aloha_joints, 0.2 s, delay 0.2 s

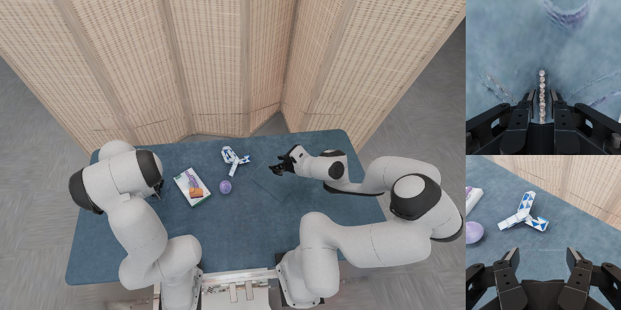R joints -98 41 74 -145 -139 191 19, 439 -201 174, 53 52 -67, 69 -72 0, 60. L joints 17 16 3 -151 -3 167 -58, 389 404 20, 0 0 -100, 60 -80 -1, 19. Camera -147 21 1190, 53 -2 -85, -6 -100 -1
[0.303, 0.271, 0.058, -2.643, -0.057, 2.912, -1.014, 0.22, -1.705, 0.711, 1.292, -2.526, -2.432, 3.342, 0.330, 0.71]

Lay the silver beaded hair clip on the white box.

[0.273, 0.188, 0.079, -2.659, -0.033, 2.838, -1.042, 0.00, -1.705, 0.711, 1.292, -2.526, -2.432, 3.342, 0.330, 0.70]
